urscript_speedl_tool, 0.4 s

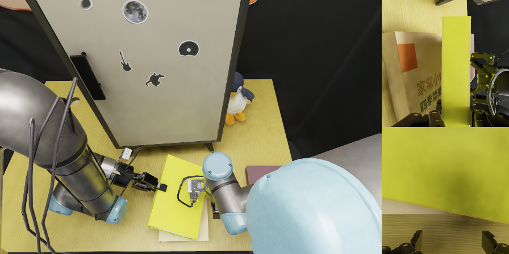R 83 858 231, 7 100 -1, 1 1 100, 85. L -107 793 251, 86 47 -19, 46 -88 -9, 37. Camera 918, -1 84 53, 100 1 0

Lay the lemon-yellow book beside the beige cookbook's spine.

speedl(in_tool([0.000, 0.000, 0.000, 0.00, 0.00, 0.00]), a=5) # right
rq_move(7) # right
speedl(in_tool([0.000, 0.055, -0.002, 0.30, 0.00, 0.01]), a=5) # left
rq_move(255) # left
